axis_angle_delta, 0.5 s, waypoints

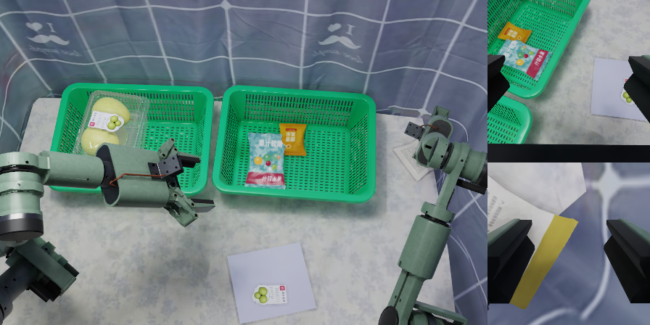R 636 -441 49, 55 -25 -79, 72 -33 61, 48. L 395 42 284, 24 -67 -70, -94 -34 0, 74. Camera 17 -39 1180, 42 1 -91, 3 -100 0

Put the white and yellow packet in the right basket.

right position: 0.0 -0.1 -0.4; rotation: -0.32 0.86 0.39 0.3; gripper: 5.0
left position: 0.0 -0.2 -0.2; rotation: -0.90 0.18 0.40 0.1; gripper: 7.5
